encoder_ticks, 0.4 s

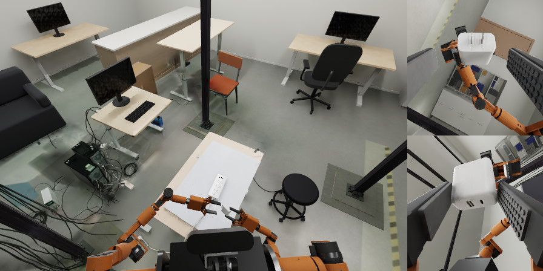R joints 104 -92 -54 -29 90 108 -7, 373 -135 265, 36 85 39, -47 52 -71, 49. L joints -110 -86 135 -77 -89 59 -29, 396 -73 277, -19 -95 -26, 32 -31 90, 71. Camera -81 43 1457, 68 -4 -73, -7 -100 -1
3231,1005,1429,1714,3074,3273,1966,49,801,1065,3585,1176,1030,2723,1718,71

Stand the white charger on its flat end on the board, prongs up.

3234,1008,1429,1725,3075,3280,1961,6,803,1059,3595,1166,1049,2706,1701,73
